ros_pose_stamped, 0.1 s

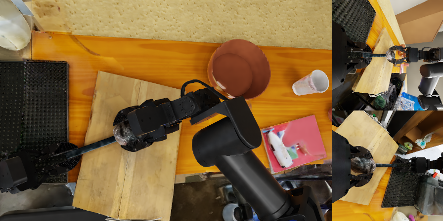R 416 -145 52, -15 48 -86, 96 29 0, 50. L 374 -25 28, 28 -86 -42, -95 -31 0, 16. Camera 330 4 858, 17 -31 -94, -7 -95 30
right_pose: {position: {x: 0.4158, y: -0.1454, z: 0.0517}, orientation: {x: -0.573, y: -0.777, z: -0.156, w: 0.210}}
right_gripper: {position: 0.0500}
left_pose: {position: {x: 0.3736, y: -0.0255, z: 0.0282}, orientation: {x: 0.682, y: -0.496, z: 0.435, w: 0.316}}
left_gripper: {position: 0.0161}

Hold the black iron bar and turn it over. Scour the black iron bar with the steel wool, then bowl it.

right_pose: {position: {x: 0.4277, y: -0.1799, z: 0.0508}, orientation: {x: -0.594, y: -0.761, z: -0.162, w: 0.205}}
right_gripper: {position: 0.0091}
left_pose: {position: {x: 0.3737, y: -0.0253, z: 0.0283}, orientation: {x: 0.681, y: -0.497, z: 0.435, w: 0.316}}
left_gripper: {position: 0.0000}
